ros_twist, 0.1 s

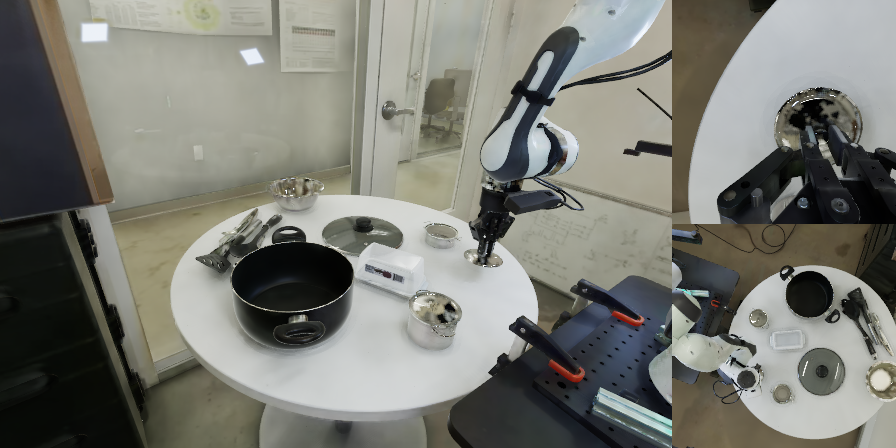R 437 -178 67, -3 2 -100, 16 99 2, 18. Camera 33 553 502, 74 -51 -45, -55 -83 3

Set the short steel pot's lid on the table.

twist: {linear: {x: 0.002, y: 0.001, z: -0.055}, angular: {x: 0.00, y: 0.00, z: 0.00}}
gripper: {position: 0.000}
